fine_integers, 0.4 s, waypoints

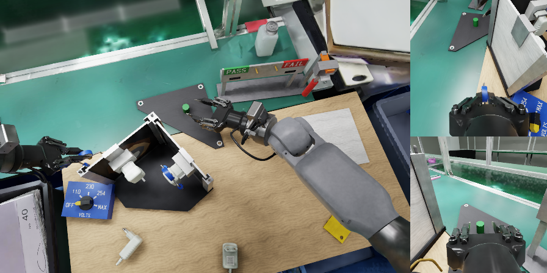R 650 220 58, 24 88 -42, 97 -26 1, 49. L 441 465 78, 32 -40 -86, -76 -65 2, 11. Camera 363 114 768, 28 7 -96, 23 -97 0
64999,21996,5754,-17437,-13499,-11270,4860,44140,46541,7828,25581,-11777,6897,1101

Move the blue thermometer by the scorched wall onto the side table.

64927,21974,5719,-17378,-13551,-11213,4946,44185,46589,7814,25592,-11772,6918,5040
